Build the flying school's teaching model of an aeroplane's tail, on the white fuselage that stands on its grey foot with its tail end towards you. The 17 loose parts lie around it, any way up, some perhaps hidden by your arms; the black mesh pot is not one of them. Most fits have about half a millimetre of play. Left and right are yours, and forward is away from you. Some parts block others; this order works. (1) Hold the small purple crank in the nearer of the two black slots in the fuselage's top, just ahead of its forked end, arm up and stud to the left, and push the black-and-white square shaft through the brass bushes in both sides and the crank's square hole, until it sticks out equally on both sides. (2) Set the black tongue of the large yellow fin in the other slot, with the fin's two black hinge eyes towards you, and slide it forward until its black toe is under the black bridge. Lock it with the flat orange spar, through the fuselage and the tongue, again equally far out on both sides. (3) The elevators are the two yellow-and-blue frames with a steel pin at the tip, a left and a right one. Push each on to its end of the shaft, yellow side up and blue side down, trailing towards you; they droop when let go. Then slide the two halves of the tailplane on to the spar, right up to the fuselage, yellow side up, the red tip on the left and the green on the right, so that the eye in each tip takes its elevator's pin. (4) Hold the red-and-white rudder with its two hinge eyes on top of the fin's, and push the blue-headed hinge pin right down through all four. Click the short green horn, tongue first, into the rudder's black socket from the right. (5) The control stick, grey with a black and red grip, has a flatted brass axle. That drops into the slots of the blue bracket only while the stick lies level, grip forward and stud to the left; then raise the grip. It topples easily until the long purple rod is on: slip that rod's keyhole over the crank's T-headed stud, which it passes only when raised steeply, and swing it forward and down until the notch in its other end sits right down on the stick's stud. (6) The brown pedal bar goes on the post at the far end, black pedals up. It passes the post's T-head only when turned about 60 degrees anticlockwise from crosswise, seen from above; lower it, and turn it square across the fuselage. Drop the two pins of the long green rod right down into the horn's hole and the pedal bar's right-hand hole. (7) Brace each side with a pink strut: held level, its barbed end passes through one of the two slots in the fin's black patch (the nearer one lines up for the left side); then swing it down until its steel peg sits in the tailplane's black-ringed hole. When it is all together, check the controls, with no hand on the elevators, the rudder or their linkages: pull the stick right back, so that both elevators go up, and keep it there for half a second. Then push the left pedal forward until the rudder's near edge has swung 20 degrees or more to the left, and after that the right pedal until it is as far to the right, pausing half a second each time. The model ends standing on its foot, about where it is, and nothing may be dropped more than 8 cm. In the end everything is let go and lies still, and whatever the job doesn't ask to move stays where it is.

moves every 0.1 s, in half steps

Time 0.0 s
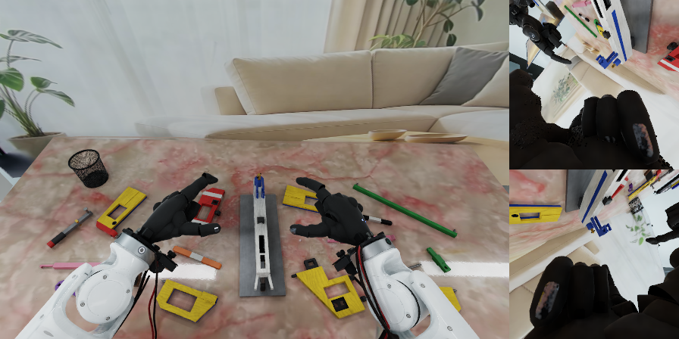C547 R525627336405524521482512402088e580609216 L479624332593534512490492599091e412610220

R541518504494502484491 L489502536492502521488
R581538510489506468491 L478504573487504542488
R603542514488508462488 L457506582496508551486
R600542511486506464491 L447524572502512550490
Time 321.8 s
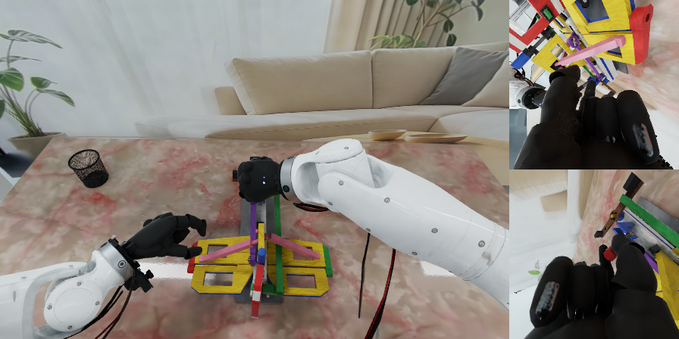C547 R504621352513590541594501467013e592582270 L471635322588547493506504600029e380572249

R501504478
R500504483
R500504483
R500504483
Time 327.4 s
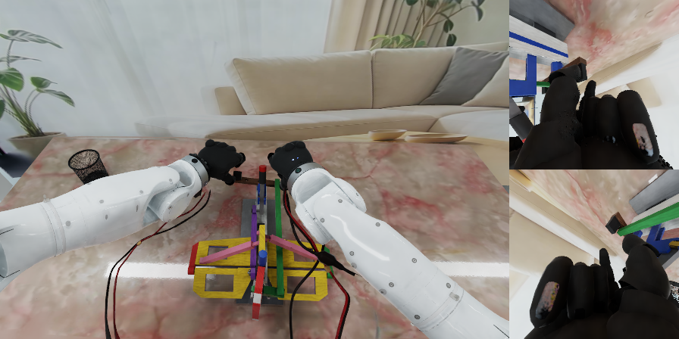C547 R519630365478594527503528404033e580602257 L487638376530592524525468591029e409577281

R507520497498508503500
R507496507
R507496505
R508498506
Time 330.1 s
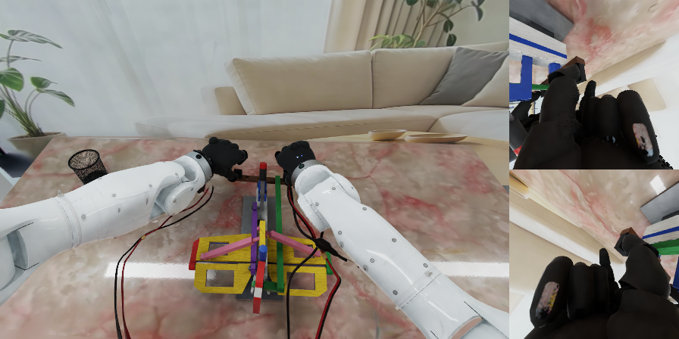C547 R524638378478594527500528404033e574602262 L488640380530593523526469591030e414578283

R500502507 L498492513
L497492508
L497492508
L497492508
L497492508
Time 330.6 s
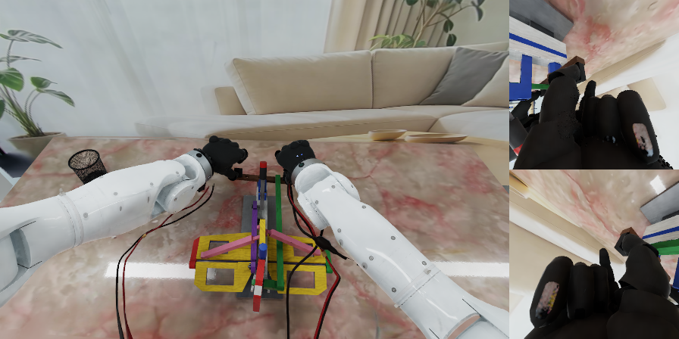C547 R524638378478594527500528404033e574601263 L488640381530592523526469591030e415578284

L498494506
L497494505
L498496503
L498496503
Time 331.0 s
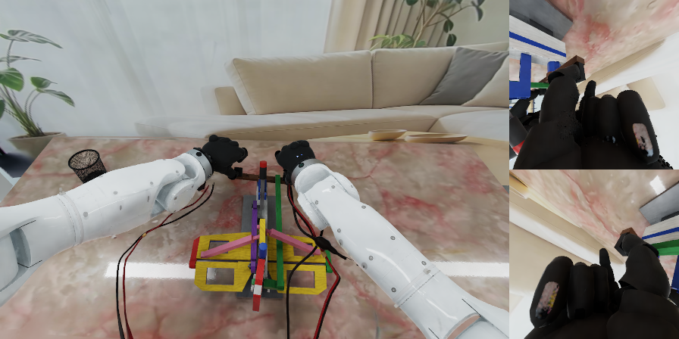C547 R524638378478594527500528404033e574601263 L488639381530592523525469591030e415578284

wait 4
R499480494
R498462489
R492462477 L505504506
R487476469 L508506510
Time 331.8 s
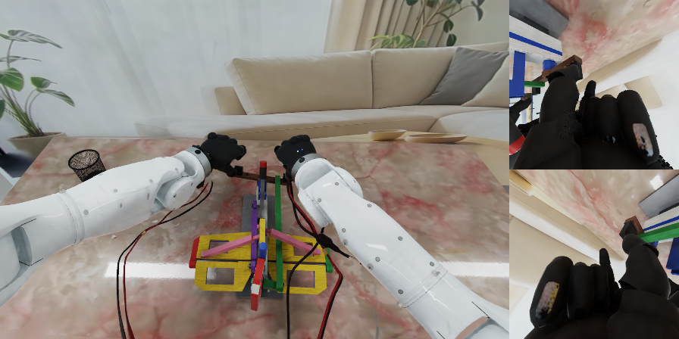C547 R523632376478594527500528404033e576601262 L487639383530592524525468592030e415578284

R490492473 L509504509
R491498479 L509502509
R491502479 L508502506
R491502479 L508502506
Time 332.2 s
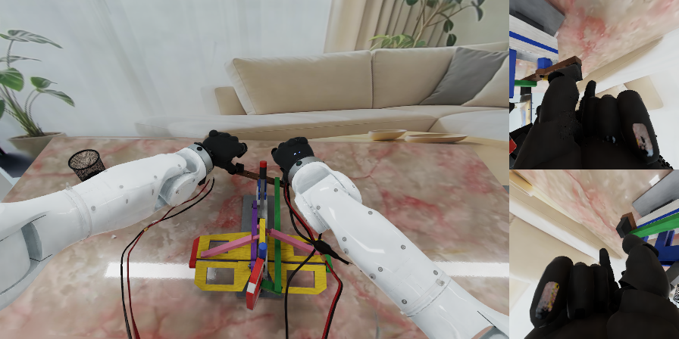C547 R521631372478594527500528404033e577602260 L488638385530592524525468592030e418578285

R492502480 L508502503
R494502481 L508502503
R495504487 L507502500
R499504492 L509502504
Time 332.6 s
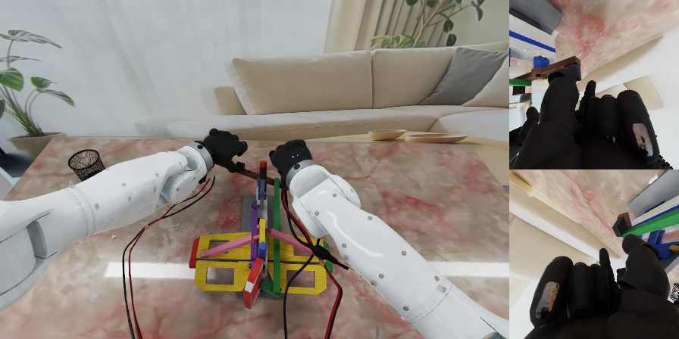C547 R520630370478594527500528404033e577602259 L488638387530592524525468592030e419578286

R501504496 L510504507
R501504496 L510502507
R501506496 L507502500
R501506496 L507502497
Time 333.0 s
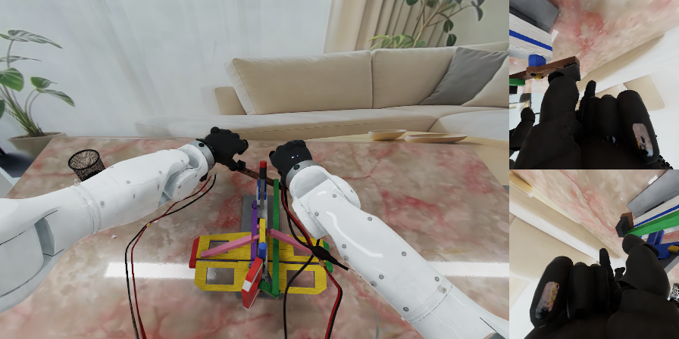C547 R520631369478594527500528404033e577602259 L488638388530592524525468592030e421578287

R500504497 L508502496
R501500498 L508502496
L506502495
L505502496
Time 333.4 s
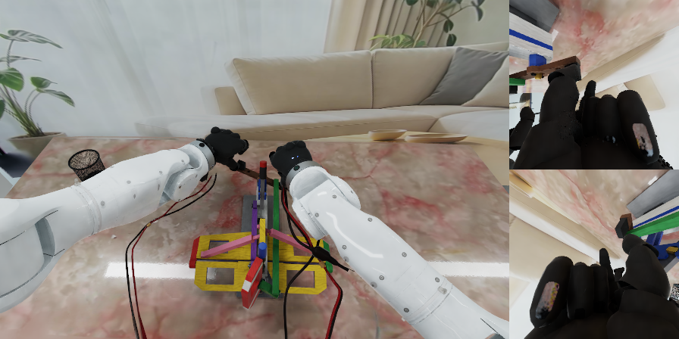C547 R520631369478594527500528404033e578602259 L489638388530592524525468591030e421578287

L505504496
L502504497
hold
hold
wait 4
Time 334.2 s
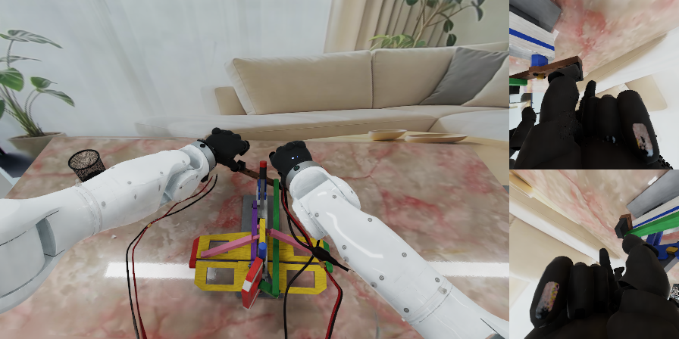C547 R520631369478594527500528404033e578602258 L489639388530592524525468591030e421578286

hold
R500518500 L498496489
R500536500 L494492477
R504544505 L496476475
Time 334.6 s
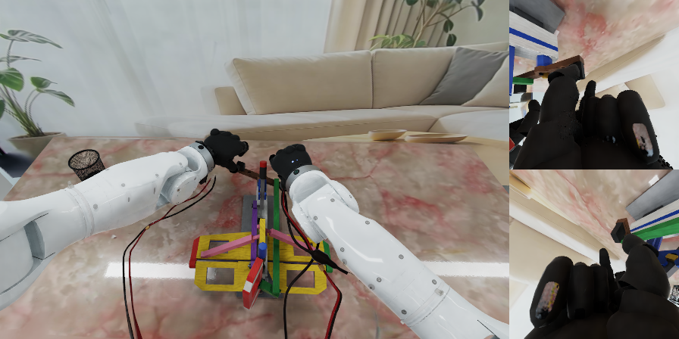C547 R520635369478594527500528404033e577603258 L488638385530592524525468592030e418577285

R508540510 L498460479
R516522523 L500448483
R520508534 L500444486
R519496543 L501464491
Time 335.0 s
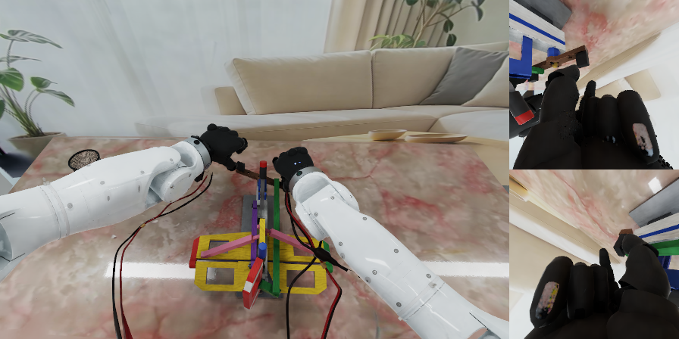C547 R523639374478594527500527404033e575602260 L488630381530592523525469592030e411574284

R517496546 L503482500
R511498547 L500494503
R509496543 L498496503
R504496530 L498496503
